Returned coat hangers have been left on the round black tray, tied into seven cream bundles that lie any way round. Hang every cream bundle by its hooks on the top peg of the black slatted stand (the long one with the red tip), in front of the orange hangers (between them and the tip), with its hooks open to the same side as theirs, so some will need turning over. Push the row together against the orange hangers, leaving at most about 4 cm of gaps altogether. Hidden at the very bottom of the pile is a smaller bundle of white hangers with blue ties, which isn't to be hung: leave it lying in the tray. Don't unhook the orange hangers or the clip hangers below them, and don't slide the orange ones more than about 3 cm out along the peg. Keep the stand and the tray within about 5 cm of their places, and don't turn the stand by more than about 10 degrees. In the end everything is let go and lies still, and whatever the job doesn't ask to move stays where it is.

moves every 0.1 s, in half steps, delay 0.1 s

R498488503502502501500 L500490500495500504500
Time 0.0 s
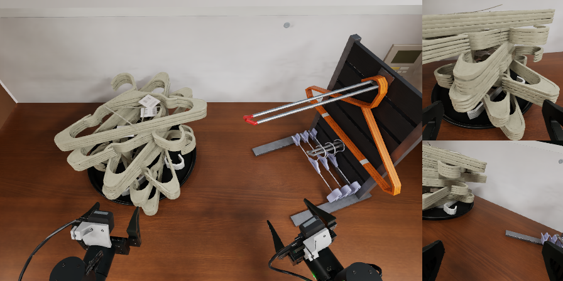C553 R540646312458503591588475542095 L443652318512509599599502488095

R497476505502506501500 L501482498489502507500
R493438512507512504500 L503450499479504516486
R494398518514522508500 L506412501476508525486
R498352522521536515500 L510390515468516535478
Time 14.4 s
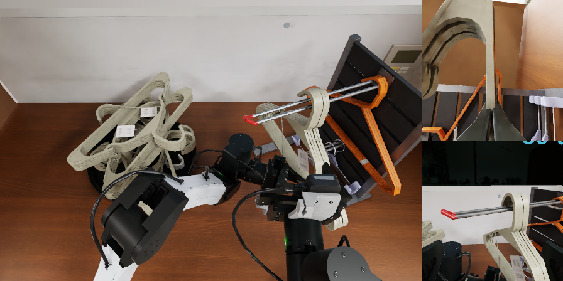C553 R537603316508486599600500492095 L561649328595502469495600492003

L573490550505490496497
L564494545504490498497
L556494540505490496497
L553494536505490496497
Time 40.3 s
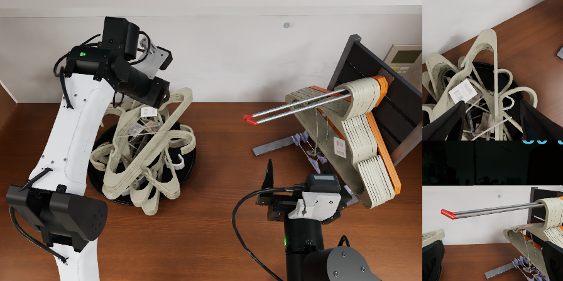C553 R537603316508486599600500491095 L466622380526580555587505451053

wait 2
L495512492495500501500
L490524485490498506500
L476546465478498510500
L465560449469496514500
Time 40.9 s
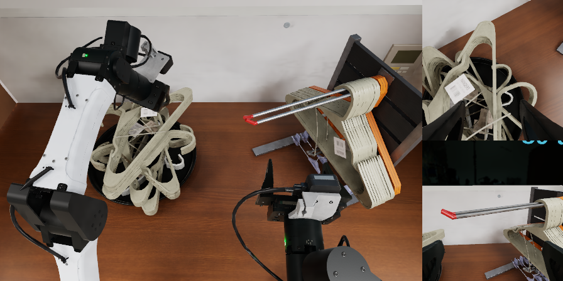C553 R537603316508486599600500491095 L466626378525583550587503451053

L454568429459498518500
L446568417456498520500
L454564429464498518500
L462560443472500516500
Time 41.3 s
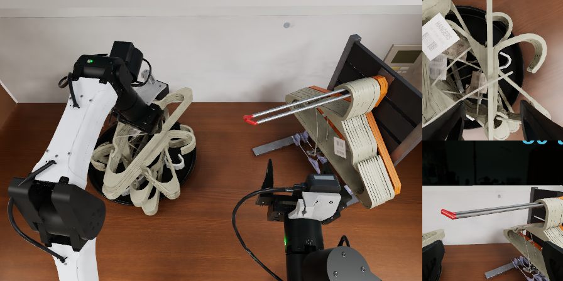C553 R537603316508486599600500491095 L459641366515596524588498452053

L476548462487500511500
L485532477499502506500
L492510493508500502500
L497496498511500502500
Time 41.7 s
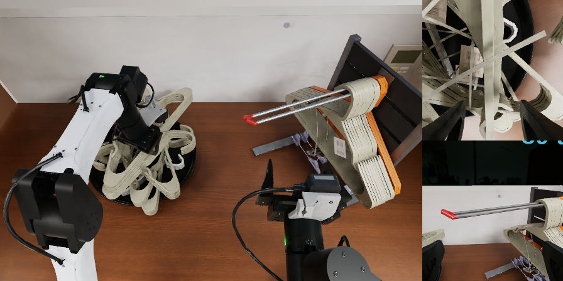C553 R537603316508486599600500491095 L455655359509599510588496452053

L497482501512500500491
L497474501512500500491
L498468503512500500488
L500466504512500500492
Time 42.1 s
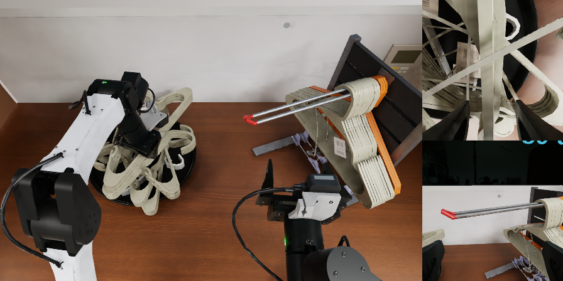C553 R537603316508486599600500491095 L455658358508599509588497452042

L500468504512500500488
L500468504511500497491
L500472504510500499487
L501482503505500499491
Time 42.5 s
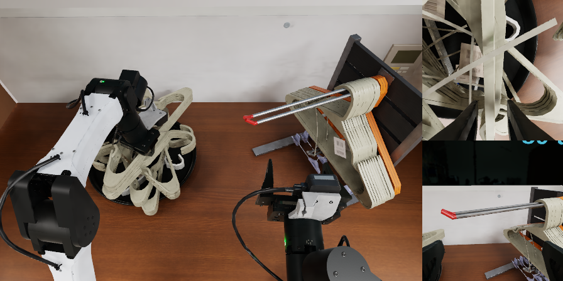C553 R537603316508486599600500491095 L454654359509599513588499452024

L500494504503500499476
L501500505501500498480
L501500503501500498495
hold
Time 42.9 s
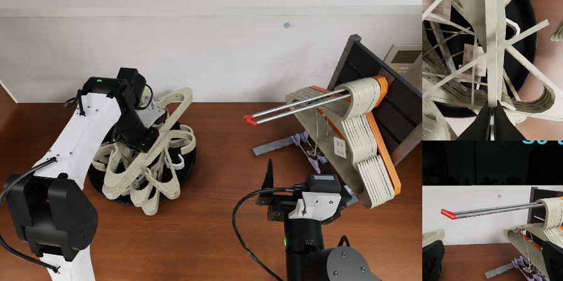C553 R537603316508486599600500491095 L454654359508599514588499452004

L501494503
L501488503
L502474504
L501458505
L503450511
L504452514
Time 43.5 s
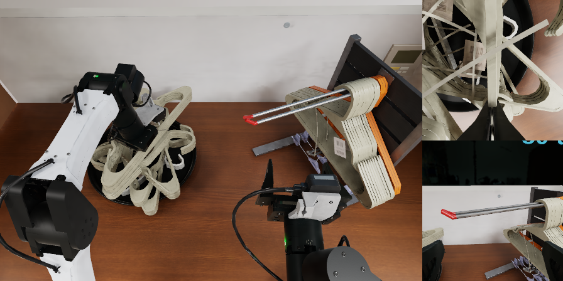C553 R537603316508486599600500491095 L454649358508599513588499452003

L505468512
L505480512
L503494511
L504500509
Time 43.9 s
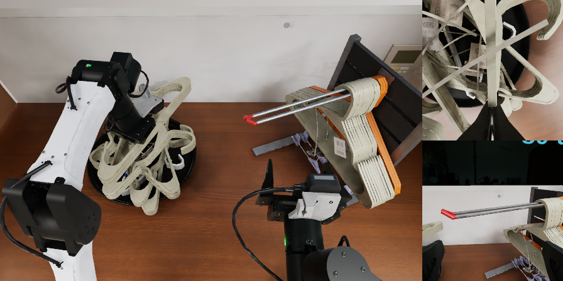C553 R537603316508486599600500491095 L454643358508599515588500452003

L504502509
L505502508
L503502506
L503502506
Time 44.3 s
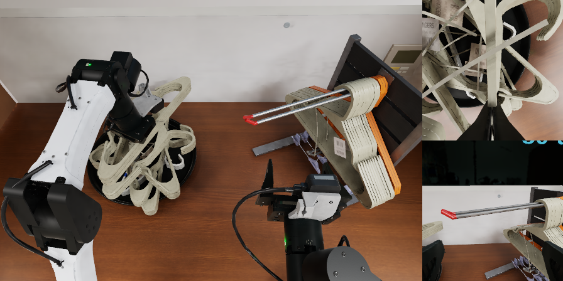C553 R537603316508486599600500491095 L454643359508599515588500452003

L503502506
L502502504
hold
hold
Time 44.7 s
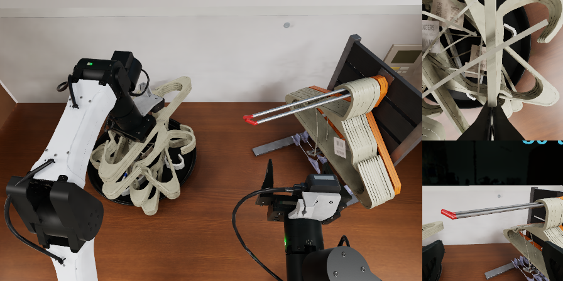C553 R537603316508486599600500491095 L454643359508599515588500452003

hold
hold
hold
L501488503506504494497
L504474505513508487497
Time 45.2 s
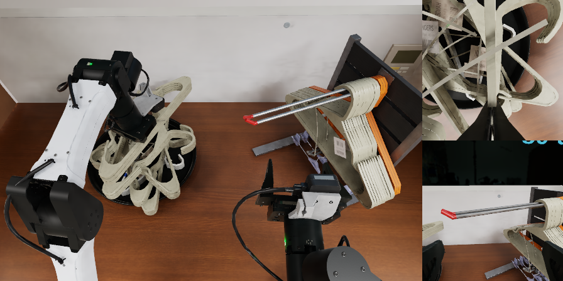C553 R537603316508486599600500491095 L454643359509599514588499452003

L509442508531520472497
L518412506545532459497
L531380486563552451497
L550362474578570446497
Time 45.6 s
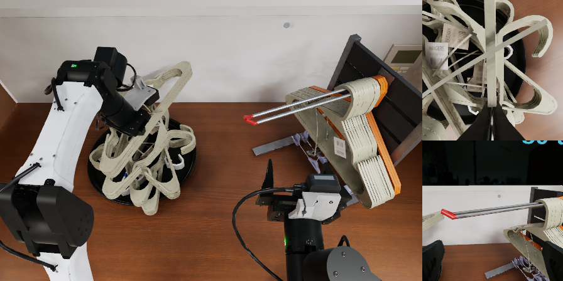C553 R537603316508486599600500491095 L454638364524593529584495447003

L571380454587586451497
L589406439591598456497
L598446421592602466497
L599468410596604471497
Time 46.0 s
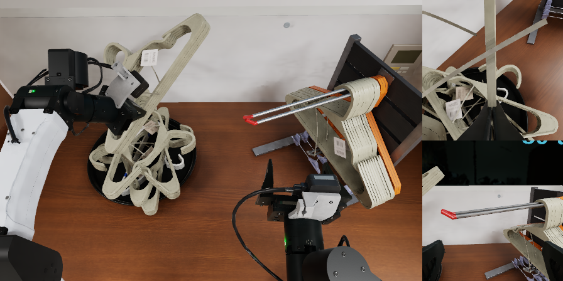C553 R537603316508486599600500491095 L460620363557562553561511421003

L588484401602600481497
L580488396606594486497
L569496402611584493497
L561504408612576499497
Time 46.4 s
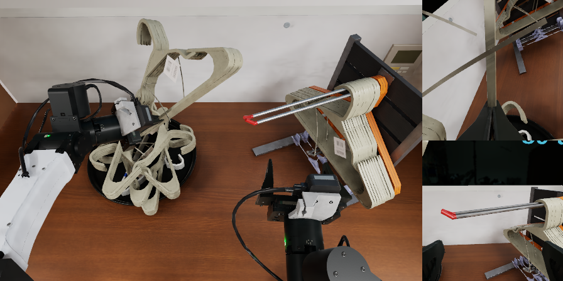C553 R537603316508486599600500491095 L471619356584527547526555421003

L563528428606566504497
L569550445600556508497
L589590467580544510497
L598628483559534509497
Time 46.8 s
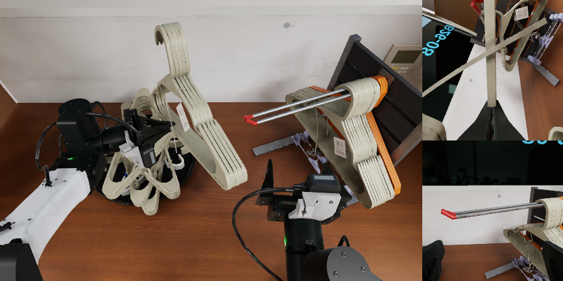C553 R537603316508486599600500491095 L480619350596504529505595469003

L599638489538522506497
L592632489526512504497
L568604487511504504497
L547580491
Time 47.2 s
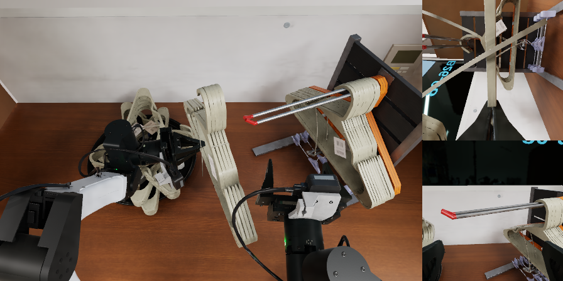C553 R537603316508486599600500491095 L496637349599500514500600497003

L525548494498494503497
L513530494497494501497
L507524492495496501497
L505526491490496501498
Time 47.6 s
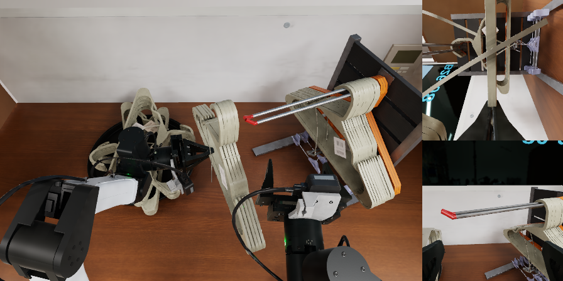C553 R537603316508486599600500491095 L499642349599500515500600502003

L506526490490496501498
L506526490488496500498
L505518491490498501498
L502510497493498500497
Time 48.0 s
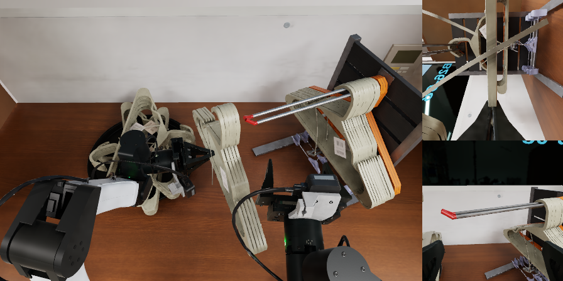C553 R537603316508486599600500491095 L500644348599501516499600500003

L501504498
hold
hold
hold
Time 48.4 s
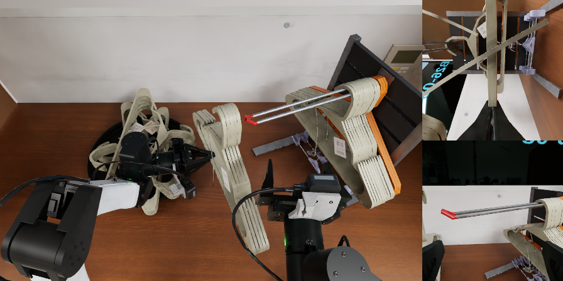C553 R537603316508486599600500491095 L500645348599502517499600497003

hold
hold
L503500499
L505500499
L520502502
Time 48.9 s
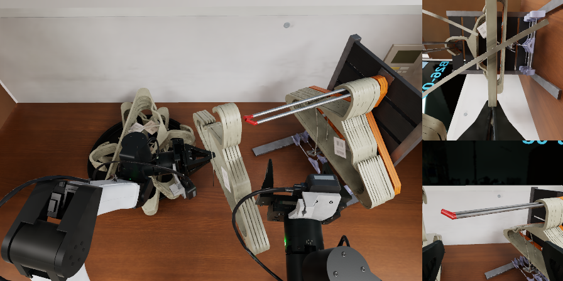C553 R537603316508486599600500491095 L500646348599502517499600497003

L532504509501498498497
L552504521
L566500534
L586488548505494499497
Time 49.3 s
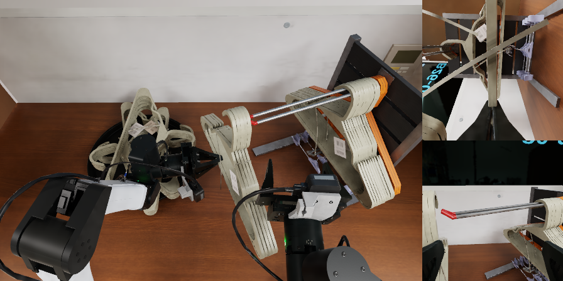C553 R537603316508486599600500491095 L507648347599502515499600495003

L597482557505494499498
L609484564505494499498
L615486570506492497497
L613486569506492497497
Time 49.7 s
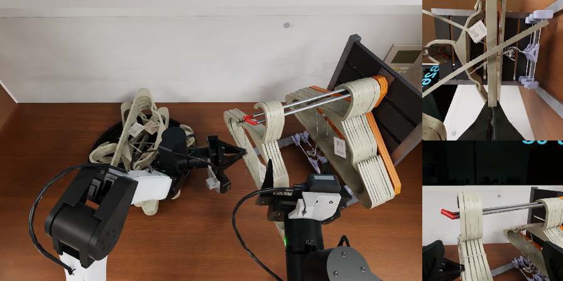C553 R537603316508486599600500491095 L524649353599503514498600495003

L610486565506492497497
L597482559506492497498
L588480556509494496497
L573480550509494496497
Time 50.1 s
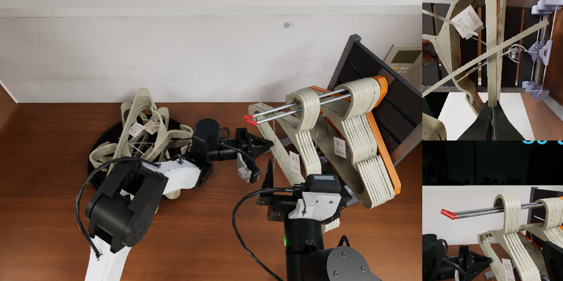C553 R537603316508486599600500491095 L542652361599504515497600494003

L564480545508496495497
L555484537508496495498
L550484534508496495497
L546488529508498495497
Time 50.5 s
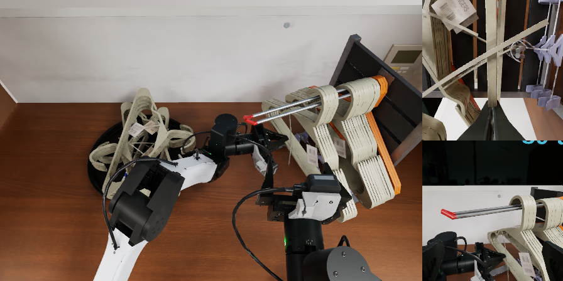C553 R537603316508486599600500491095 L553654367599504516496600494003

L543490525508498495497
L541492522508498495497
L538494518506498497498
L535490516508498495497
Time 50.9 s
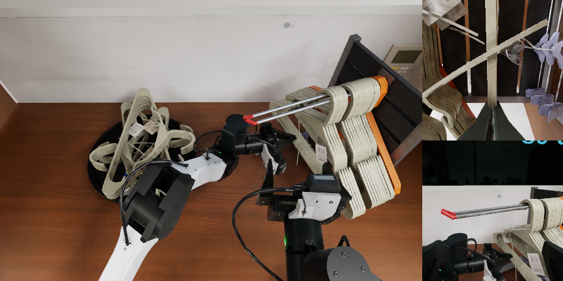C553 R537603316508486599600500491095 L560657370598504517496600494003

L531488514508498495498
L526488511506500497497
L523490509
L515490506
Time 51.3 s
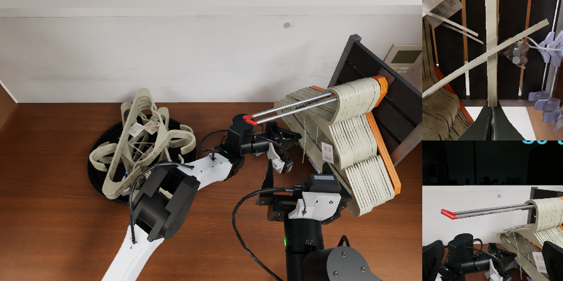C553 R537603316508486599600500491095 L563657371598503518497600495003

L511488504505500499497
L510490503
L510488503
L509488505
L509488505
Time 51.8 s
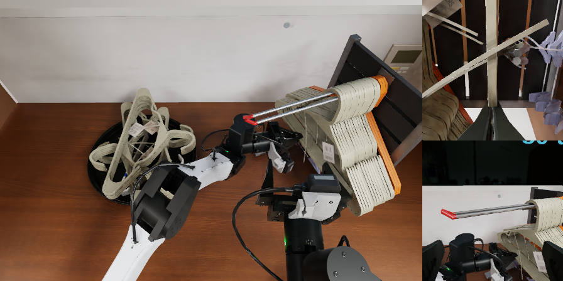C553 R537603316508486599600500491095 L564657371598503517497600495003

L507490504505500499497
L503490502
L502490501
L503490499
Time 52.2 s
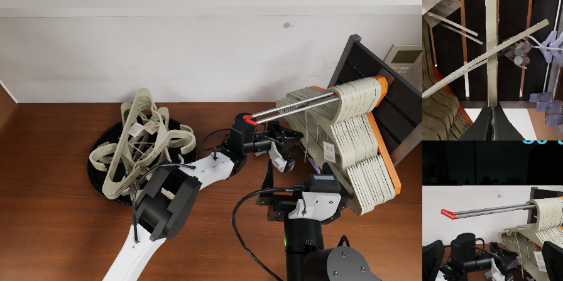C553 R537603316508486599600500491095 L565657372598503517497600496003

L503490499
L501492498
hold
hold
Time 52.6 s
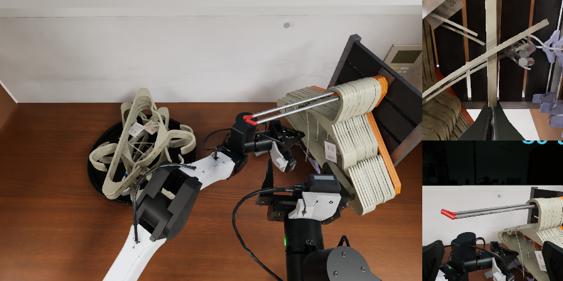C553 R537603316508486599600500491095 L565656371598503518498600497003

hold
L497496501501500498540
L497494501501500498540
L497494501500500500540
L496500500499500502525
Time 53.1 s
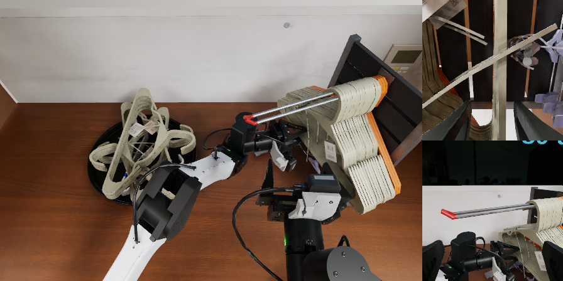C553 R537603316508486599600500491095 L565655372598502518499600498050

L488500497499500502515
L479502497
L451502492
L425504489
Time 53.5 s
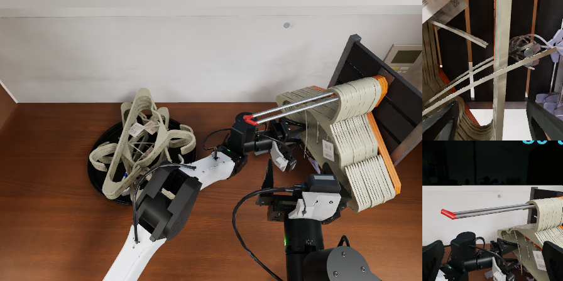C553 R537603316508486599600500491095 L565655371598502518499600498065

L399492490494498503500
L379484494491494504500
L364470506474482508500
L362460514458472512500
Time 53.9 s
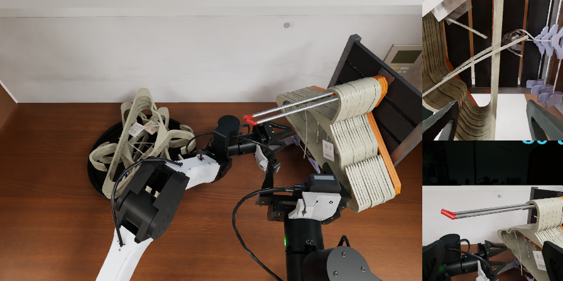C553 R537603316508486599600500491095 L551655370598504521497600495065

L350452523436454514496
L335450533425438514500
L317458534413424509493
L307470533411416506495
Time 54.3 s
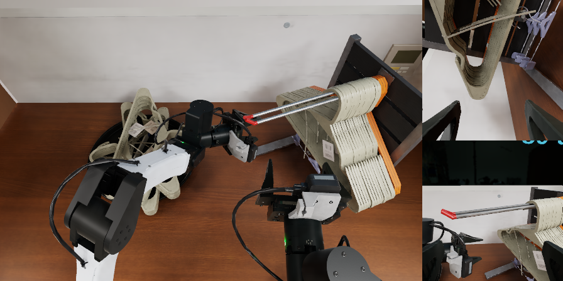C553 R537603316508486599600500491095 L528647372589525537491591460061

L302482521409408497492
L303490512408404490494
L304484506413398482500
L304474506422394475500
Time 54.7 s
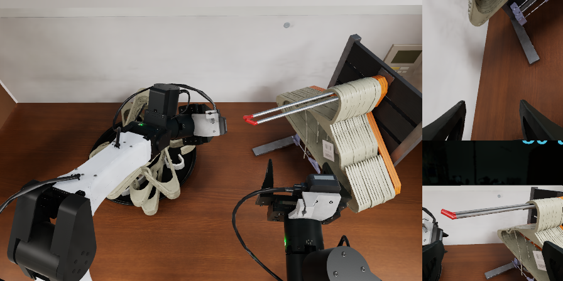C553 R537603316508486599600500491095 L498643373566553554515561422052

L305456508435388469500
L308450508443384467500
L308454503451384464500
L309460501460382465500
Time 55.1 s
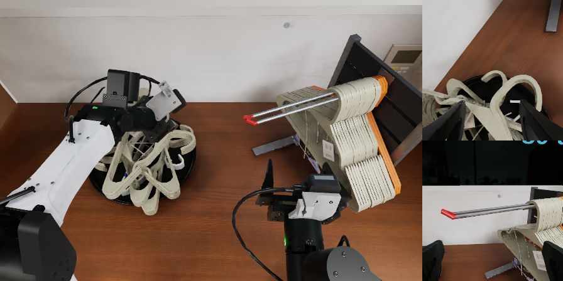C553 R537603316508486599600500491095 L468638373539570560564526428052

L324468496470392468500
L340472492478400471500
L381482490485424477500
L411490490490442482500
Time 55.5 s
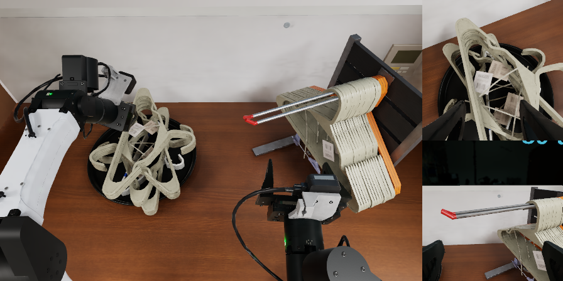C553 R537603316508486599600500491095 L442632374516576562595506468052

L448500490493464489500
L469504493495478492500
L481508493495488497500
L483508493495492497500
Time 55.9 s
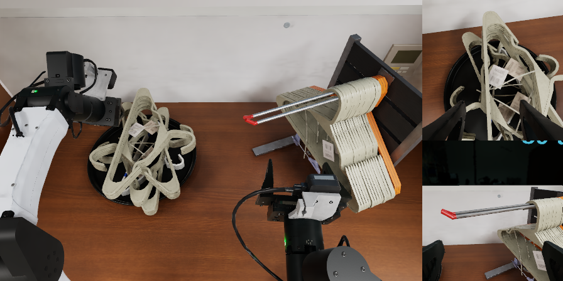C553 R537603316508486599600500491095 L435630374510577563599500485052

L483508493496494500500
L483510493496494500500
L487508495
L491508495
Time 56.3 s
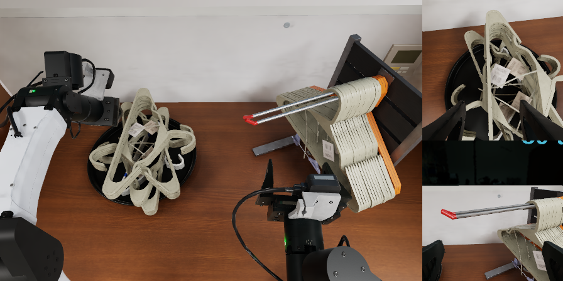C553 R537603316508486599600500491095 L434630373509578563599499487052

L497506498
L498506499
L499506497
L499506497
L499506497
L501506498
L501506498
L501506498
L501504498
L501504498
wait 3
